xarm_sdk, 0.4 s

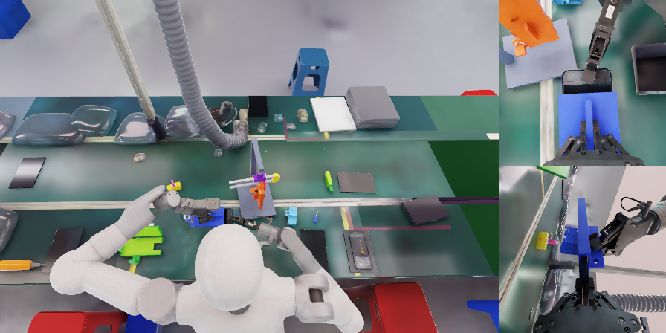R 350 34 158, 39 92 1, -17 6 98, 7. L 354 112 176, 10 -56 -82, -99 3 -14, 8. Camera -97 -16 1244, 55 -3 -84, -4 -100 2
right.set_servo_cartesian([350.2, 33.9, 157.6, 89.3, 10.4, 156.9])
right.set_gripper_position(88)
left.set_servo_cartesian([353.8, 111.6, 175.6, -170.2, -33.5, -97.1])
left.set_gripper_position(97)

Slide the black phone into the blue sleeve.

right.set_servo_cartesian([350.5, 45.9, 158.0, 89.1, 10.4, 157.0])
right.set_gripper_position(0)
left.set_servo_cartesian([353.8, 111.7, 175.5, -170.3, -33.5, -97.2])
left.set_gripper_position(0)
